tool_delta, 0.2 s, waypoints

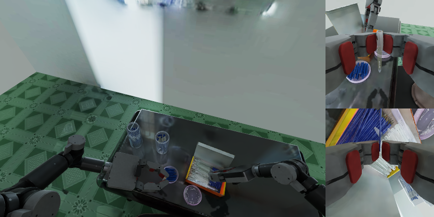R 274 887 302, -46 86 23, -85 -35 -38, 16. L 26 761 241, 93 37 -5, -6 1 -100, 13. Base. Camera 925, 0 74 67, 100 -1 0

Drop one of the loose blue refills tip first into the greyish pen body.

R500501503500500499501 L500499500500499500499 B500500501
